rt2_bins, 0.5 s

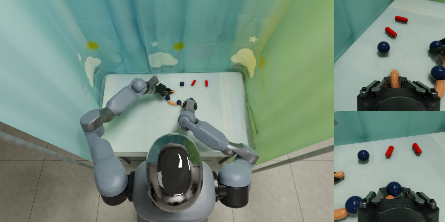R 570 -131 18, 73 -17 -66, -23 -97 0, 34. L 639 1 15, 27 -66 -70, -92 -38 0, 19. Camera -33 7 1215, 40 2 -92, 1 -100 -2

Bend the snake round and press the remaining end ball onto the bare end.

0 135 129 128 129 127 148 255 128 128 128 128 128 128 255
